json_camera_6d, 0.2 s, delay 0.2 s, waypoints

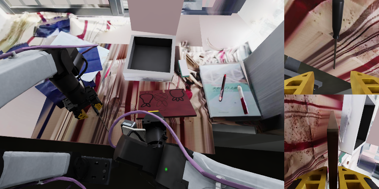R 37 73 476, 1 -50 87, -9 -86 -50, 8. L -186 61 520, 19 62 76, 81 -54 24, 39. Camera 571, -4 -41 -91
{"right": {"position": [0.037, 0.073, 0.476], "rotation": [-0.996, 0.073, 0.051, -0.088, -0.862, -0.499], "gripper": 0.008}, "left": {"position": [-0.186, 0.061, 0.520], "rotation": [-0.561, -0.571, 0.599, 0.806, -0.542, 0.238], "gripper": 0.039}}

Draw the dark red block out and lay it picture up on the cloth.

{"right": {"position": [0.017, 0.071, 0.469], "rotation": [-0.994, 0.107, 0.006, -0.096, -0.859, -0.503], "gripper": 0.000}, "left": {"position": [-0.189, 0.047, 0.508], "rotation": [-0.549, -0.604, 0.578, 0.814, -0.542, 0.208], "gripper": 0.040}}
